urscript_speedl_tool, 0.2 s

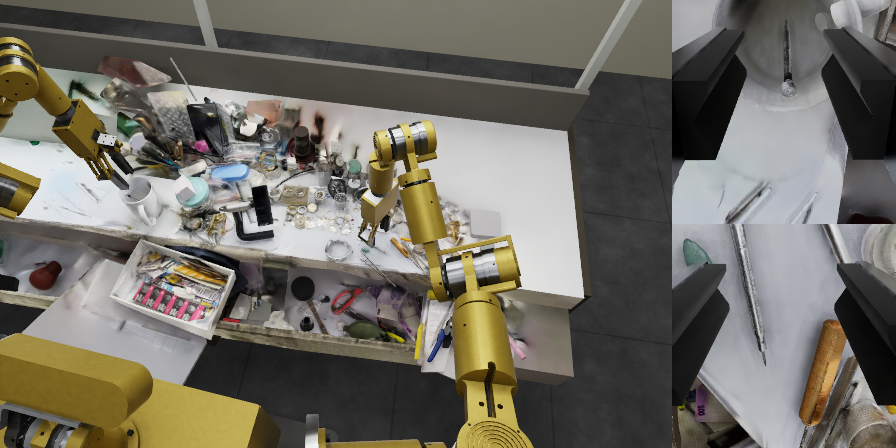R 105 1058 581, 5 100 5, 66 -7 75, 45. L -518 950 684, 16 99 0, -4 0 -100, 33. Camera 1099, 0 87 50, 100 0 0

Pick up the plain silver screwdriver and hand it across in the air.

speedl(in_tool([0.037, -0.025, -0.030, 0.11, 0.01, -0.24]), a=5) # right
rq_move(127) # right
speedl(in_tool([0.000, 0.000, 0.000, 0.00, 0.00, 0.00]), a=5) # left
rq_move(159) # left
